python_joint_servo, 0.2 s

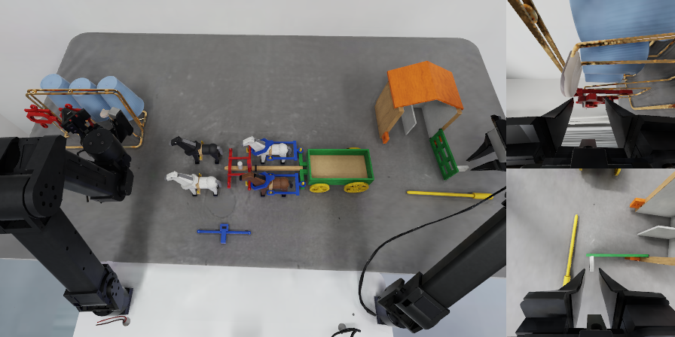R joints -41 134 122 -91 -18 -140, 331 -535 80, 1 37 -93, 99 9 5, 23. L joints 4 112 33 80 -45 90, 405 454 134, 65 76 0, 0 0 -100, 55. Camera 3 -16 717, 43 3 -90, 3 -100 -2
right.servo_j([-0.721, 2.330, 2.126, -1.588, -0.308, -2.442])
right.gripper.move(0.023)
left.servo_j([0.077, 1.949, 0.575, 1.393, -0.787, 1.572])
left.gripper.move(0.055)

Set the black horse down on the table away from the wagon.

left.servo_j([0.066, 1.944, 0.562, 1.401, -0.799, 1.575])
left.gripper.move(0.056)
